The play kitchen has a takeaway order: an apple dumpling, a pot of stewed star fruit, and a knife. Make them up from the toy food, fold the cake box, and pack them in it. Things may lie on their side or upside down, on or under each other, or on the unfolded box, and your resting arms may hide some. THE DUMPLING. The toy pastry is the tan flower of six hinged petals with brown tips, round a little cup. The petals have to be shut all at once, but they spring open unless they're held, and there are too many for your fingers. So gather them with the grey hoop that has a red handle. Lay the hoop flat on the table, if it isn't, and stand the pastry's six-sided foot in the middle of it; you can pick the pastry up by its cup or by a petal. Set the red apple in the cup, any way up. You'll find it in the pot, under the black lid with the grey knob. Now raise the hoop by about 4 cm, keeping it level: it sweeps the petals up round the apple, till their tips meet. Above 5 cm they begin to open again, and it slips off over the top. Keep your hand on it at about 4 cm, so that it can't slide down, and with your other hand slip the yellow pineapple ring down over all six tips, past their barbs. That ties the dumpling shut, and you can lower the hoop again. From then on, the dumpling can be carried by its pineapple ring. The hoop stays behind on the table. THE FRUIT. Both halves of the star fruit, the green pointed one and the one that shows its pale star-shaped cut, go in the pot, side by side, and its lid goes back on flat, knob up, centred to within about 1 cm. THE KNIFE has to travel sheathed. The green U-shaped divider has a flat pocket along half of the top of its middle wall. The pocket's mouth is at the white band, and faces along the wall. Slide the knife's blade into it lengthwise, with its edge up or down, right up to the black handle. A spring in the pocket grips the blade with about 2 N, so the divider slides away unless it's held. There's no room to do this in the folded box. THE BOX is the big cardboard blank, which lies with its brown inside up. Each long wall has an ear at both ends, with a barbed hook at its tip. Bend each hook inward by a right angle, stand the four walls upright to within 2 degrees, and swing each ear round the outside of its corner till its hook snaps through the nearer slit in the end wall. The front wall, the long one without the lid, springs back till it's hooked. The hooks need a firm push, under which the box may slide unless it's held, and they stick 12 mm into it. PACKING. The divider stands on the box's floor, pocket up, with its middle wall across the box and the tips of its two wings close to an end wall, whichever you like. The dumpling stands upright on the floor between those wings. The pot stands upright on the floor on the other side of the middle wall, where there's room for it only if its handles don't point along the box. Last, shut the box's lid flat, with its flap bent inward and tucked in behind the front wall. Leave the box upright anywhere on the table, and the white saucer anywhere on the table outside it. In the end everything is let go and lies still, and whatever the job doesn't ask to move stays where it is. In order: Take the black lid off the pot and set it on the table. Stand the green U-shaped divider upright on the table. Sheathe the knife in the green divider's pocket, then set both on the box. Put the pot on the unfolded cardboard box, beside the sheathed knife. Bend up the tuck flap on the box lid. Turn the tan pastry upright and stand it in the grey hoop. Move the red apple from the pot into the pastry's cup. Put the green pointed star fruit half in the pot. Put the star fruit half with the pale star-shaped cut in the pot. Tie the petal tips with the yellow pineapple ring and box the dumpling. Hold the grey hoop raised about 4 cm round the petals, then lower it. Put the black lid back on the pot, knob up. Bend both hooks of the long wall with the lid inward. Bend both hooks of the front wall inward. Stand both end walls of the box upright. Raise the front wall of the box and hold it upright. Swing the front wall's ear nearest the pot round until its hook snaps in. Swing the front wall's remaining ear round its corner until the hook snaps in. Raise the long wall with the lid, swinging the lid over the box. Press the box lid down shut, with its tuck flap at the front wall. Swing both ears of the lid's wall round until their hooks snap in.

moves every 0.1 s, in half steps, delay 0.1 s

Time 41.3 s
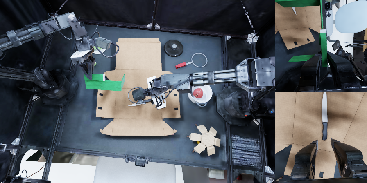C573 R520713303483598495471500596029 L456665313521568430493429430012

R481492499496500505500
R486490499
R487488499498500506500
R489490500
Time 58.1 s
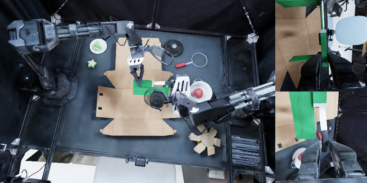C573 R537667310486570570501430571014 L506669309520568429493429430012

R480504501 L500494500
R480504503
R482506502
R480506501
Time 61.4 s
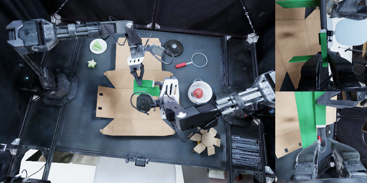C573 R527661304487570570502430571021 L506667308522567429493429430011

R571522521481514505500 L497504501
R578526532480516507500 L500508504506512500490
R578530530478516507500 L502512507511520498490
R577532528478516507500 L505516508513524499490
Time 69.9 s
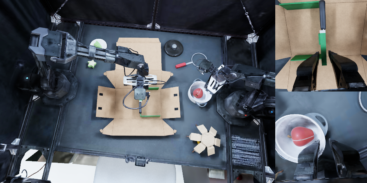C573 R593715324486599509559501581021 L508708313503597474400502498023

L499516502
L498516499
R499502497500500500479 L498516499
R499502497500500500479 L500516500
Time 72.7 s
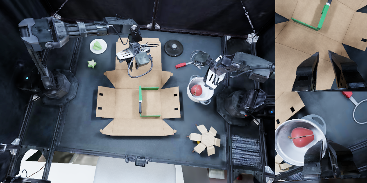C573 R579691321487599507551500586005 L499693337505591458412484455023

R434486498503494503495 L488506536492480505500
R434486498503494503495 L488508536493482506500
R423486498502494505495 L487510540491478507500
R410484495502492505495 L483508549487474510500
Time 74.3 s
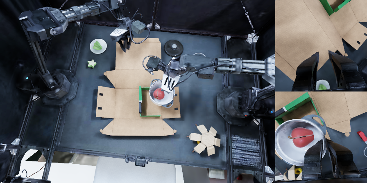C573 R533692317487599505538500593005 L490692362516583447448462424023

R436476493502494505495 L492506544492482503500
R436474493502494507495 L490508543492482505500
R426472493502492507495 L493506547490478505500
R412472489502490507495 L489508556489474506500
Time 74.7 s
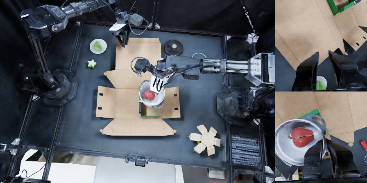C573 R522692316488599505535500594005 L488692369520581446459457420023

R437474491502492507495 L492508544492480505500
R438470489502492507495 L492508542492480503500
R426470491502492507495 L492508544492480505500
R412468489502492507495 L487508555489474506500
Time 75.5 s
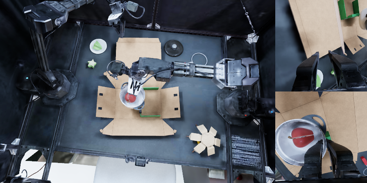C573 R499694314488599504527500596005 L484692382529578444484447417023

R450480489501494509495 L490506541492484503500
R471486491501496509495 L493520529495488502500
R486494497501496509495 L498528523496490500500
R489496496503494510495 L498532521496490500500
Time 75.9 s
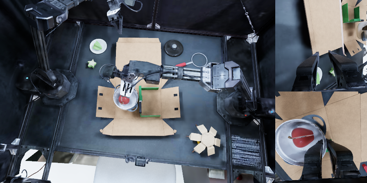C573 R492699314488599503524500597005 L482693388532576444494443418023

R493498495502496507495 L495532519496490500500
R494496498502498507495 L494530515496492500500
R495492496502496505495 L495528513496494500500
R494488498502496507495 L496526511496494500500
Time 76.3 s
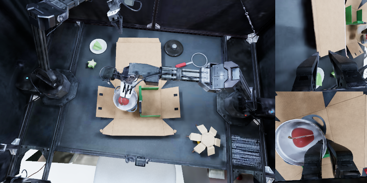C573 R491704313487599503523500597005 L482696390534576445497442418023

R495488496502496507495 L496524509496494500500
R493486495502496507495 L494524510496494500500
R494484498502498505495 L494524510495494502500
R494478498502498505495 L495520509
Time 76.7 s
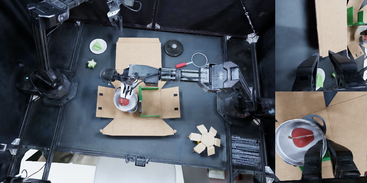C573 R491707313487599503522500598005 L482698391536576445499442419023

R495474496502498507495 L495516509
R495472496502498507495 L496514505
R495468496502498507495 L496514505
R494464498502498507495 L495514507
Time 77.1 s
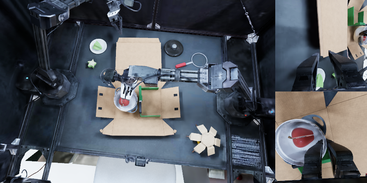C573 R491708314487599503522500598005 L481698391536576445500441419023

R494464498502498507495 L496514505
R493462495502498507495 L495514507
R493462495502498507495 L495512507
R494466498502498507495 L496512505
R493466495502498507495 L496514505
R493462497502498507495 L495514507
R494462498502498507495 L496514505
R494464498502498507495 L495514507
R493466495502498507495 L495514507
R493462497502498507495 L496512505
R493464495502498507495 L496508505
R493464495502498507495 L498508506
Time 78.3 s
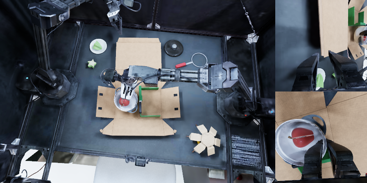C573 R491708313487599503522500598005 L481699391536575445501441419023

R493464497502498507495 L499506504
R493464495502498507495 L499506504
R493464497502498507495 L499506504
R493462497501498509495 L499504504
R493464497502498507495 L499504504
R491462495502498507495 L499504504
R493464497502498507495
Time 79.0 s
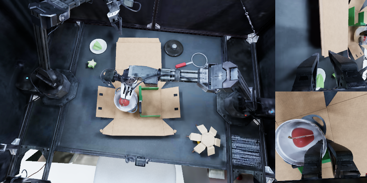C573 R491709313487599503522500598005 L481700392536575444501440420023

R491460496501498509495
R491460496501498509495
R493462497501498509495
R491462496503498510495
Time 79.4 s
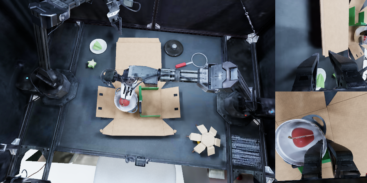C573 R491709313488599503522500598005 L481700392536575444501440420023

R492462499502498507495
R494460498502498507495
R494462498502498507495
R491460496501498509495
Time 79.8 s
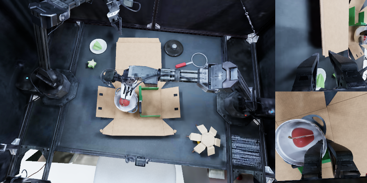C573 R491709313488599503522500598005 L481700392536575444501440420023

R492460499501500509495
R494474498503498510495 L502506494
R499488497503498508495 L505516487
R503490499502500507495 L510524480
R499484497501500509495 L513528473
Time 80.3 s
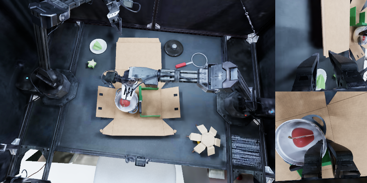C573 R492712313488599503522500598005 L481702392537575445502440420023

R496476499501500509495 L513528471
R497472497503498510495 L513522473
R496470499503498510495 L511516478
R494470498502498507495 L509512482
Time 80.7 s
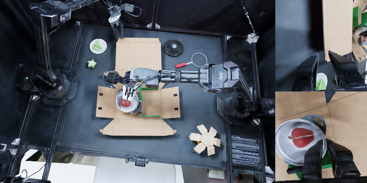C573 R493714313487599503522500598005 L482706389537575445502441420023

R494468498502498507495 L506508485498502499476
R494470498 L504506489498502499476
R496470499 L504502491500502500489
R495470496 L502502490499502502495
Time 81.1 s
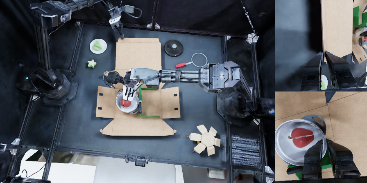C573 R493714313486599503522500598005 L483707388537575445501441420005

R496468499 L504504491499502502495
R494468498 L502504490497502501495
R496470499502500505519 L504504491
R495468496502498505519 L504502491
R495470496502498505514 L503502493
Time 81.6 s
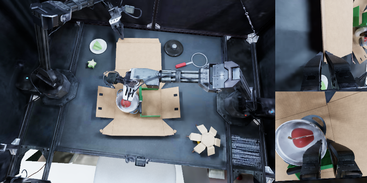C573 R493714313486599503522500598015 L483707388537575445501440420005

R494468498 L504500491
R494468498502500507500 L504500491
R494468498502500507500 L504500491
R493468495502498507500 L503500493
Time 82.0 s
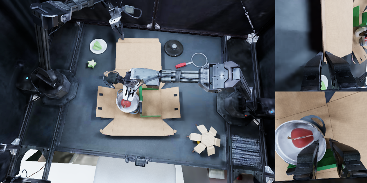C573 R493715313487599503522500598023 L483707388537575445501440420005

R493464495502498507500 L504500491
R493464497502498507500 L504500491
R493434497502500507500 L506496490510504502495
R494404498502500507500 L506492490518504503495
R490380498502500507500 L508486486525504503495
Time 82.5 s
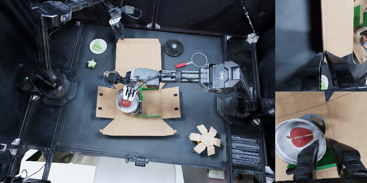C573 R494714313488599503522500598023 L483708388537576447502442418005

R486386499502498511500 L508482486520504504495
R503390482504494506527 L505486487524504505495
R521388467506488500527 L502490490530504505495
R523390462506486500515 L504488491528504505495
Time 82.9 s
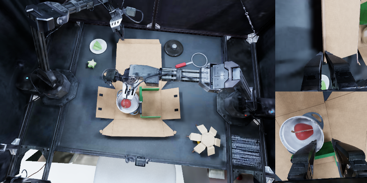C573 R495705312493600503521499598041 L483707387534584457502453412004

R531408452508482497500 L504488491528502505495
R542428448507480492500 L501492492528502505495
R548440443508480490500 L500492494529504503496
R555446442509480488500 L501492492531502503496
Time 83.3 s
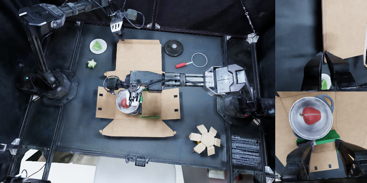C573 R502699304502600505510494599049 L484707386531590470502468405004

R559450441510478485500 L500492494530502505496
R555450446510480487500 L502492494530502505496
R558452445508480486500 L502492494530502505496
R560452444508480486500 L500492494531502503496
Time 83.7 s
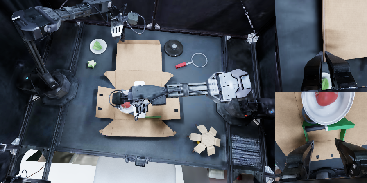C573 R512699294515598511497489599049 L484706386528595486501485401004

R557454447508480486500 L500492496531500503496
R558454445508478486500 L501492498531500503496
R560456444508478484500 L501494496531500503496
R556458444508480486500 L501494498531500503496
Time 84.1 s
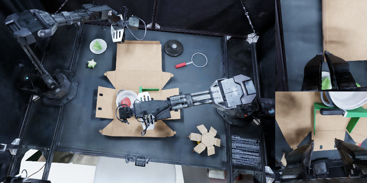C573 R522698284527595518484486598049 L484706385525597502502502400004

R558458443506480485500 L501494498531500503496
R560460444506478485500 L501494498533500504496
R559462448507480483500 L501494498531500503496
R558460445507480483500 L502494501531500503496
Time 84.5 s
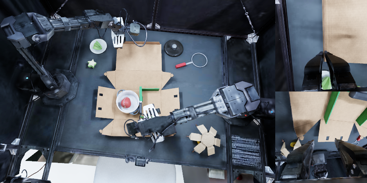C573 R532697274538589525470486594049 L484706384521596519502519402003

R560466444507478481500 L502492501531500503496
R557472447507480483500 L503494499529500503496
R561478447506478479500 L500494500531500503497
R562480445506478479500 L501492503533498502497
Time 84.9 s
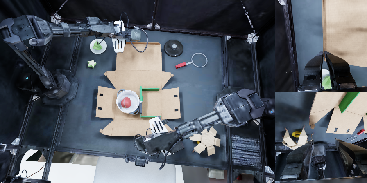C573 R543695264546582535456487589049 L484706383517591536502537407003

R560480446506480479500 L500494500532500502497
R560480444506480479500 L502494501532500502497
R560480444507480477500 L504494501532500502497
R557478447506480479500 L502496501529500503497
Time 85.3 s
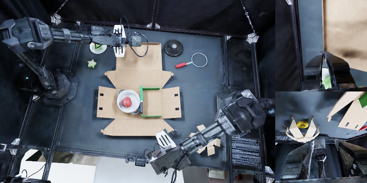C573 R553695255552573543445490583049 L484706383515585551502551414003

R557478443505478481500 L500500500518500503497
R558476443506478479500 L500504500509500504497
R559480448501480486500 L499504502
R537480465498486493500 L499502504
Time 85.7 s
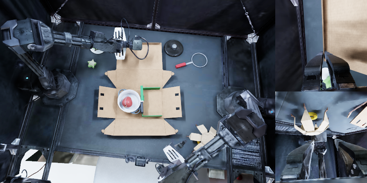C573 R564695245556563554434496575049 L484705382514580558501559419003

R517480485496494499500
R503480497
R499478502
R499478504
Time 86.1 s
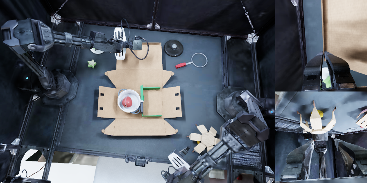C573 R567695242556562555431497573049 L484705382514580559501559419003

R499478502
R499480504
R499478502
R499480502
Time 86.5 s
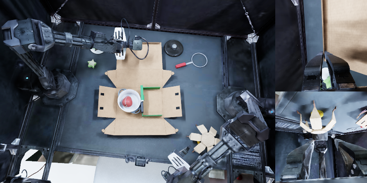C573 R567695242556562555431497573049 L484705383514579559501560420003

R499480504
R499480504
R499480504
R499480502
R499480504
R499478502
R499478502
R499480502
R499480502
R499480504
R499480502
R499480502
R499480502
R499480502
R499480502
R499480502
R497482501
R497484501
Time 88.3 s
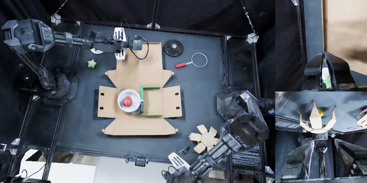C573 R567694243556561556431498573049 L484705383514579559502560420003

R497484501
R497484501
R507508494497496501500 L498502499500500500515
R518534486499492497500 L501500498500502500515
R527552487501490496500 L498502499500502500511
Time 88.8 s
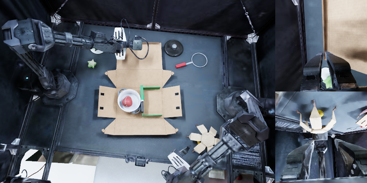C573 R567695243556562555431498572049 L484705383514579559502560420010

R536562486502488494500
R530552494502492494500 L492474486499504502540
R524538505 L486448471497504501540
R517526511 L484430464496504500527
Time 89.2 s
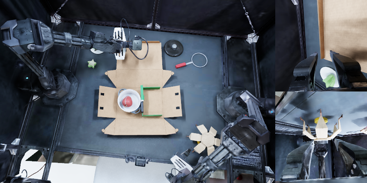C573 R571704241555560558428499569049 L483704382514580559501559419039

R514516508 L462450477484512502508
R507506503 L442470495473520503500
R504500500 L424486513467522502500
R504498500 L421494521465520501500
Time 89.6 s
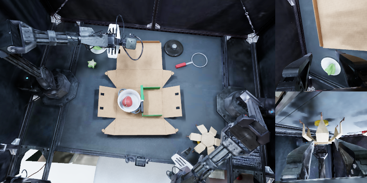C573 R573707242555559559427499569049 L476696378517586548490550414056

R504498500 L420500518463520501500
R504498500 L425500516463520501500
R504498500 L423502515463518501500
R503498499 L426500514463518503500
